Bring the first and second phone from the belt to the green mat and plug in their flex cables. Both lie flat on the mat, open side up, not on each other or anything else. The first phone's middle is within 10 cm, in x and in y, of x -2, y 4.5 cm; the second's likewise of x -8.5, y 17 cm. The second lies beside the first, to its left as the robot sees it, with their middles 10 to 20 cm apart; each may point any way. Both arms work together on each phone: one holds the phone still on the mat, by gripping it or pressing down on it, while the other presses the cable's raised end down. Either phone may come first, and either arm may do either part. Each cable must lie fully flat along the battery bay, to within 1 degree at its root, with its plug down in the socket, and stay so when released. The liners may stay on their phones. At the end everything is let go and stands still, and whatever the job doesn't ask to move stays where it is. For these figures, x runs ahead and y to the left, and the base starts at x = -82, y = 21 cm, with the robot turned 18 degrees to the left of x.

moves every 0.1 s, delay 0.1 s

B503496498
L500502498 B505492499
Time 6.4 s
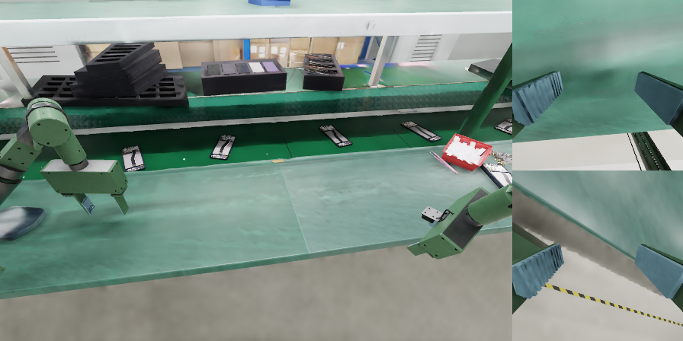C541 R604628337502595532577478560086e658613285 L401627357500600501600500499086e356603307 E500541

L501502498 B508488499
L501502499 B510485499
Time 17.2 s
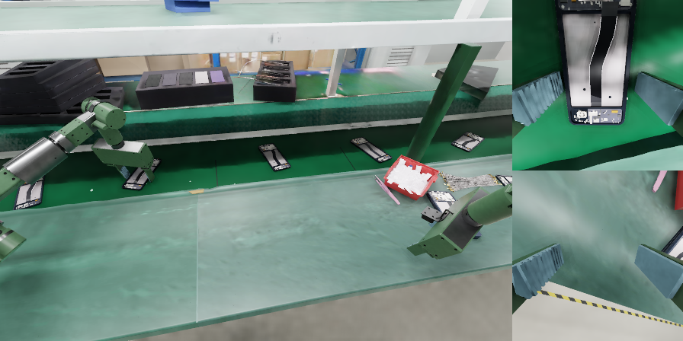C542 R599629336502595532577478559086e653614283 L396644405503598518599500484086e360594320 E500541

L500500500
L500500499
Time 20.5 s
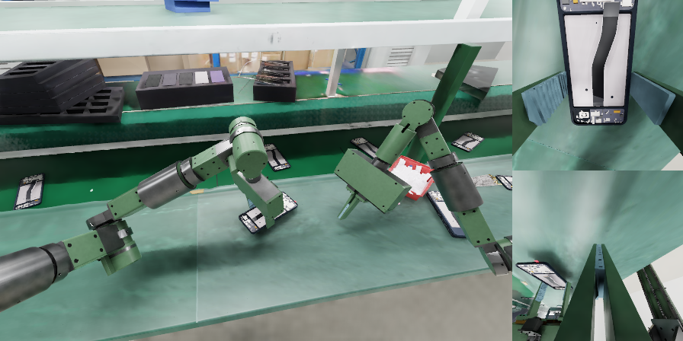C542 R550626349463591481550502413000e618611313 L503632354514598511556501417071e423601324 E500541

R479507497497505501500e497502500 L545503479500510500490
R478510495 L539504482500511500490
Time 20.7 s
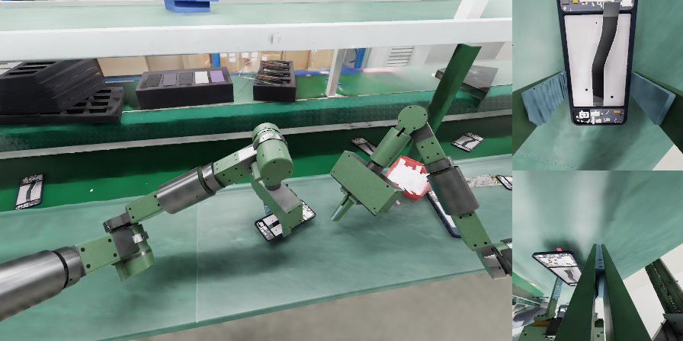C542 R546627349460589480544500410000e617612312 L513632348515598509549501413071e432600322 E500541

R481509495 L527509487500506500490
R485508495 L518512491e517510487
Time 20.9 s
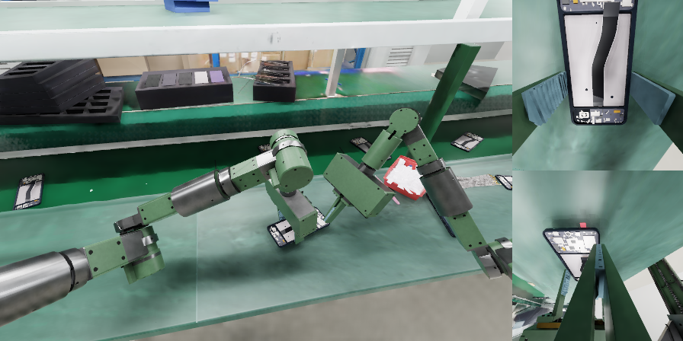C542 R541629348459589480544500410000e615613313 L520634345515599508543501410071e437600320 E500541

R491506496 L509512496e511513488
R495504497 L503510497
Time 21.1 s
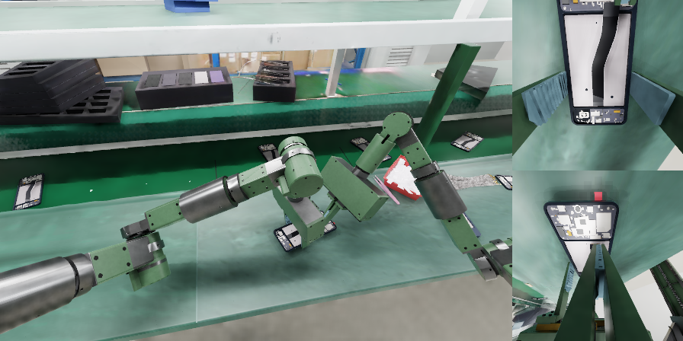C542 R538630347459589480544500410000e613614312 L524637343515598508542501409071e440601318 E500541

R498502498 L500505500
hold
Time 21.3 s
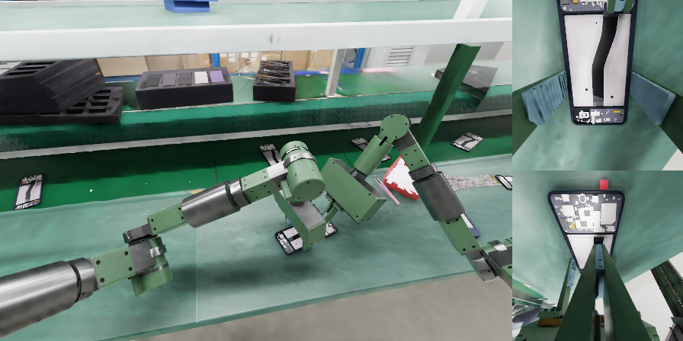C542 R538631346459589480544500410000e613614312 L524638343515598508543501409071e441603317 E500541

hold
hold
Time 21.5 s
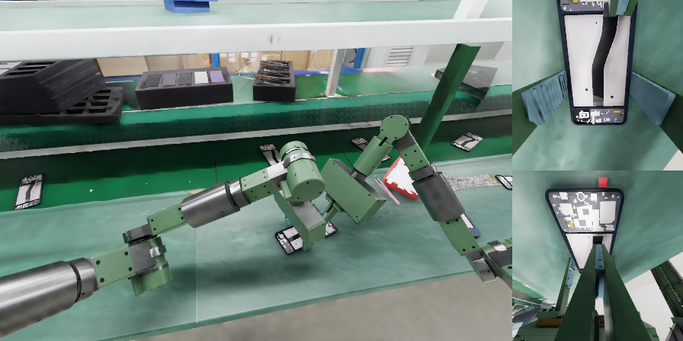C542 R538631346459589480544500410000e613614312 L524638343516598508542501409071e441603317 E500541

R499501501 L500501500
L500502500
R500501500 L500502500
R500502500 L500502500
R500502501 L500502500e504507494
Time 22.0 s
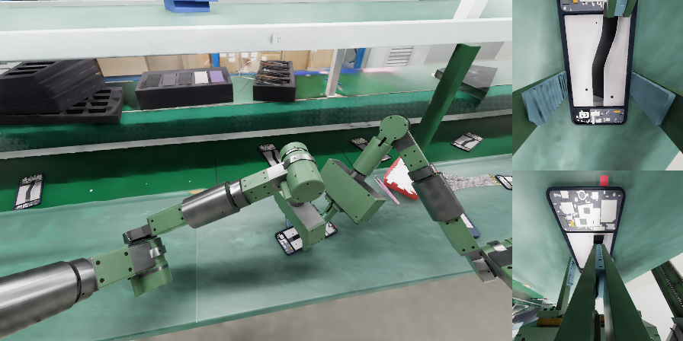C542 R537631346459589480544500410000e613615312 L524639343516598508542501409071e441603317 E500541

R499502501 L500503500e505508493
R499502501 L500503499
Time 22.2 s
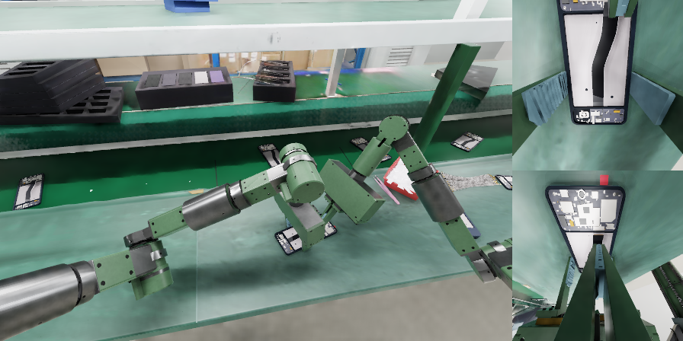C542 R537632347459589480544500410000e613615312 L524639343516598508541501409071e441604316 E500541

R500500500 L500500500
R500500500 L500500500
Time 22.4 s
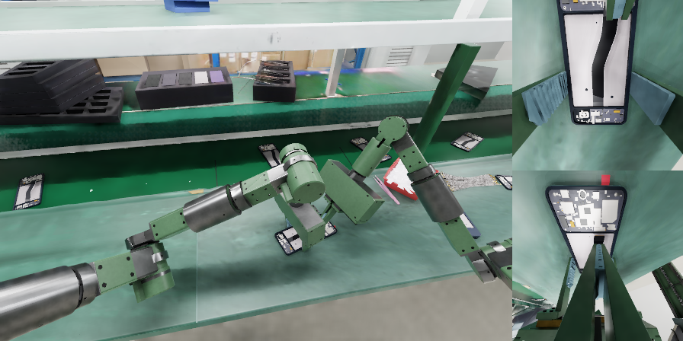C542 R537632347459589480543500410000e613615312 L524639343516598509542501409071e442605315 E500541

L499500500
L499499500
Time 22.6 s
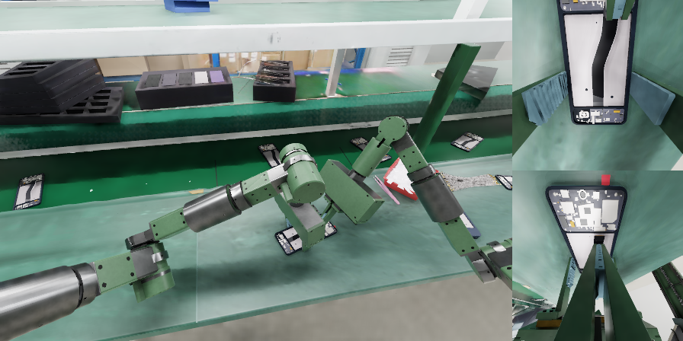C542 R537632347459589480543500410000e613615312 L524639343516598508542501409071e442605315 E500541

hold
hold
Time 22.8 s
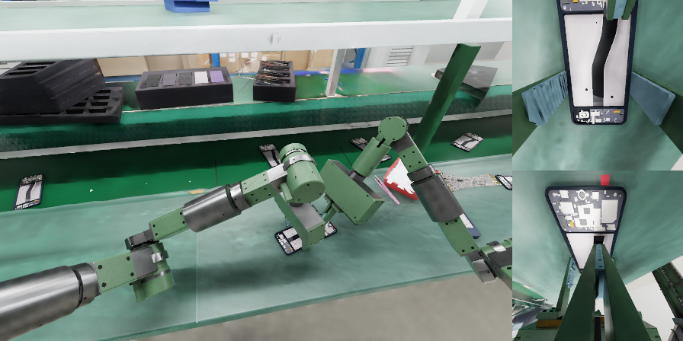C542 R537632347459589480543500410000e613615312 L524639343516598508542501409071e442605315 E500541

R500503500
R500507501
R500508501
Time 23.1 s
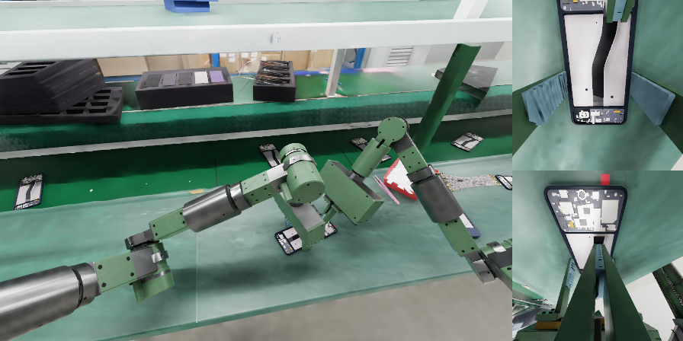C542 R537633347459589480544500410000e613615312 L524639343516598508542501409071e442605315 E500541

R500508500
R500506500
